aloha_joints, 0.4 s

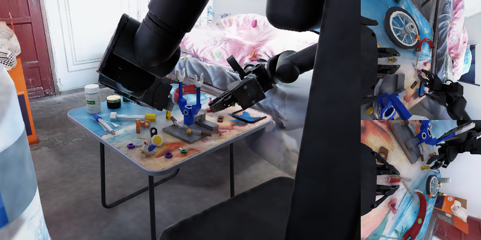R joints 2 -38 36 -79 -23 -1 21, 406 -178 22, 56 62 -55, 74 -68 -1, 30. L joints -26 18 -45 -58 4 1 -52, 464 -1 58, 10 -81 -58, -99 -12 0, 26. Camera -349 657 461, 69 -61 -40, -66 -75 0
[-0.448, 0.317, -0.792, -1.012, 0.062, 0.025, -0.910, 0.25, 0.042, -0.670, 0.630, -1.380, -0.404, -0.025, 0.366, 0.29]

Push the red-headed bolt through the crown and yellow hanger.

[-0.474, 0.321, -0.850, -0.985, 0.106, 0.011, -0.879, 0.25, 0.026, -0.652, 0.638, -1.356, -0.394, -0.031, 0.370, 0.29]
